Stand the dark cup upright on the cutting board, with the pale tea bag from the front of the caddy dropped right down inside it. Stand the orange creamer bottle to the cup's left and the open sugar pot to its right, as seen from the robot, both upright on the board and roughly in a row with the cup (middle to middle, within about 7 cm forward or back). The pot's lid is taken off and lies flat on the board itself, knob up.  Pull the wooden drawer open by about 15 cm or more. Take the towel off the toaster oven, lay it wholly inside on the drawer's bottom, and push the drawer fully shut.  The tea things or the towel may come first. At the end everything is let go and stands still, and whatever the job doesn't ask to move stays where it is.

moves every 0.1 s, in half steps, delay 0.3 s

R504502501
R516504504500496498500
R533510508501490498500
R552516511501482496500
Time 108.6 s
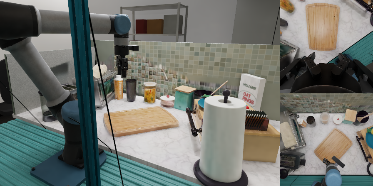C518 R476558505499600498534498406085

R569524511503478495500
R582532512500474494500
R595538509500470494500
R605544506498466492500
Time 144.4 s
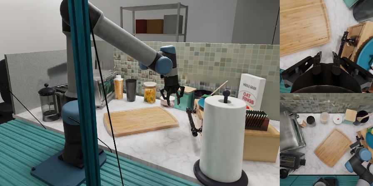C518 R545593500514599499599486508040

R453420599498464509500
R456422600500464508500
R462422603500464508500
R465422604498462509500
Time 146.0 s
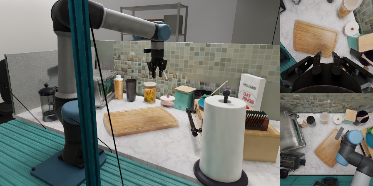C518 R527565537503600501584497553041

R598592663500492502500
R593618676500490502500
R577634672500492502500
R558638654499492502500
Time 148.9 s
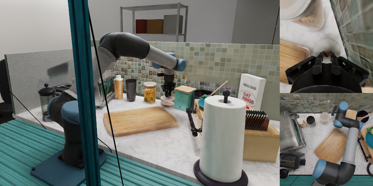C518 R554613592501600500579499561021

R499506496498500500482
R499506496
R499506496
R497506497
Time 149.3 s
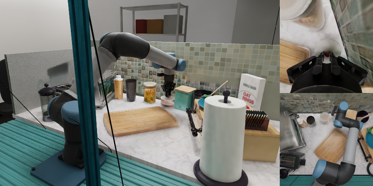C518 R553613592500600500579500561018

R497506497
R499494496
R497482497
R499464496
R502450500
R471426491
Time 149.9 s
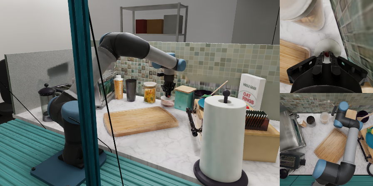C518 R553612592500600500579500561018

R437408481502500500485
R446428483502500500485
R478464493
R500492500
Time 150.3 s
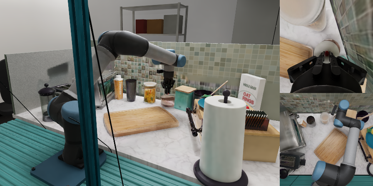C518 R550604590499600499579501561010

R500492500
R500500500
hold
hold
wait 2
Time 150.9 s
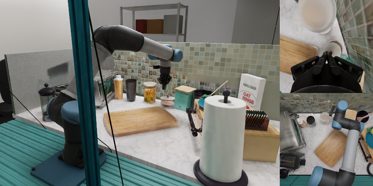C518 R545598589499600500579501561002

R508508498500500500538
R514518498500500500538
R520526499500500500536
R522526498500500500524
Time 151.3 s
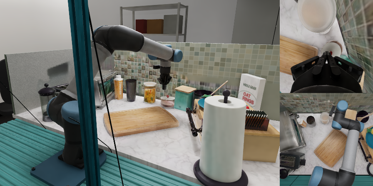C518 R545598589500600500579500561002

R525526500500500500512
R527526499
R527528499
R520520499
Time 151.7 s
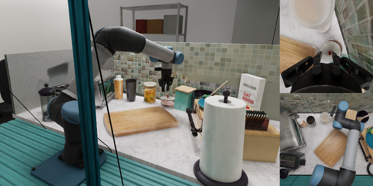C518 R548602589499600500579501561039

R513510501
R507502502
R507500502
R506502500
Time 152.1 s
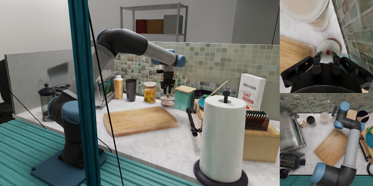C518 R551606588499600500579501561039

R504502501
hold
hold
hold
hold
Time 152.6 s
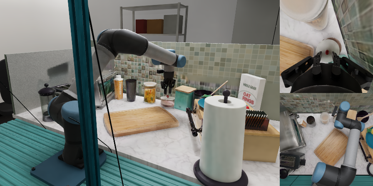C518 R552607588499600500579501561039

R500512500
R500524500
R500534500
R500530498
R497524497
R497520497
R495516495498500500461
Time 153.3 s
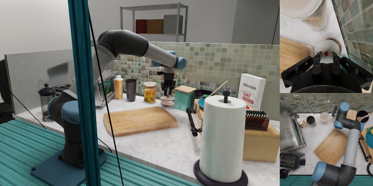C518 R552610589500600500579500561039

R495512495498500500461
R495508495498500500464
R495506497500498500479
R495506497500498502485
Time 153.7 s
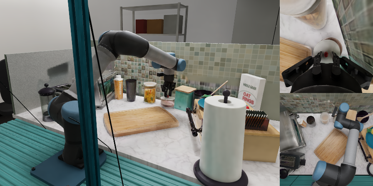C518 R553612589500600500579500561029

R495506497499500502485
R495506497499500502485
R497506497
R498506499
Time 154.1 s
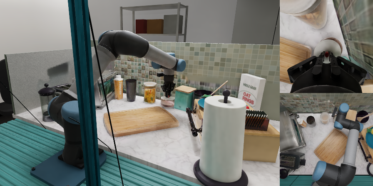C518 R553612589500600501579500562016

R495506497
R495506497
R497492497
R497482497
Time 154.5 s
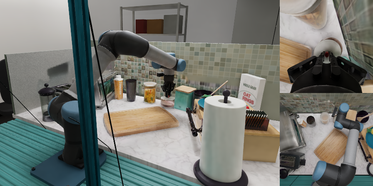C518 R553612589500600500579500562016

R498464499
R498450500
R469424491
R436406483
R445426487
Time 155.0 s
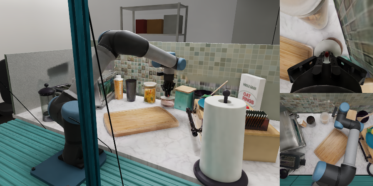C518 R552610588499600499579501562016

R476462496
R498490500
R498492500
R498492500
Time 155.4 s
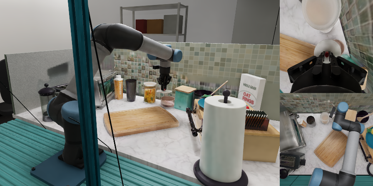C518 R544598586499600499579501562016

R498494500
hold
hold
hold
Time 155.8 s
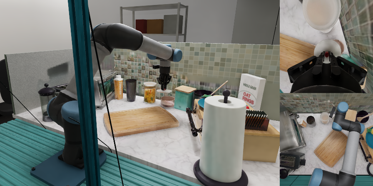C518 R544597586499600500579501562016

R498504492
R493514473
R484530444
R472542416
R459552397
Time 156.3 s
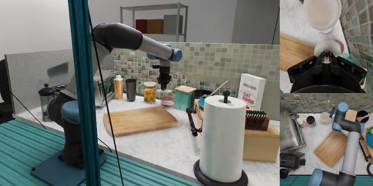C518 R544598585499600500579501562016

R450556387
R444554386
R444548395
R451538413
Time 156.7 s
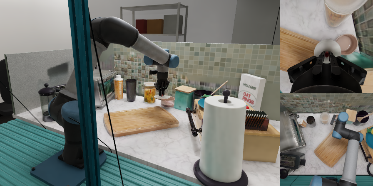C518 R537606570499600500578501562016

R469526442
R487512474
R498502492
R502500500
